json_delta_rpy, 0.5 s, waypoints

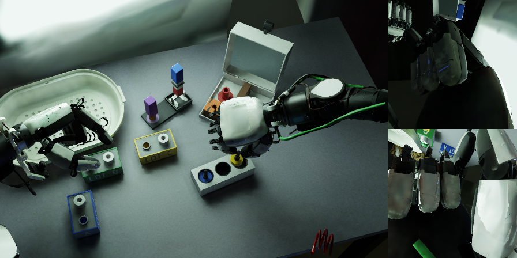R 381 -85 98, -43 30 -85, -48 -88 -7, 6, tips 42 88 65, 44 57 69, 24 75 5, 38 73 -10, 51 70 -25. L 451 187 161, -63 -77 -2, 77 -63 -2, 38, tips 34 -100 76, 37 -37 79, 22 -73 12, 37 -72 -1, 51 -71 -14. Camera -18 164 1008, 46 -17 -87, -35 -94 0

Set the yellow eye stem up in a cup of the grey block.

{"right": {"position": {"x": 9.8, "y": -13.2, "z": -22.0}, "rotation": {"roll": -4.3, "pitch": 0.8, "yaw": -1.2}, "grip": 0.00, "thumb": {"thumb_x": 0.0, "thumb_y": 0.3, "thumb_z": 0.1}, "index": {"index_x": 0.0, "index_y": -0.1, "index_z": 0.0}}, "left": {"position": {"x": 18.2, "y": 12.7, "z": -18.4}, "rotation": {"roll": 15.1, "pitch": -14.4, "yaw": -6.4}, "grip": 0.37, "thumb": {"thumb_x": 0.1, "thumb_y": 0.7, "thumb_z": -0.2}, "index": {"index_x": 0.1, "index_y": -0.6, "index_z": -0.2}}}
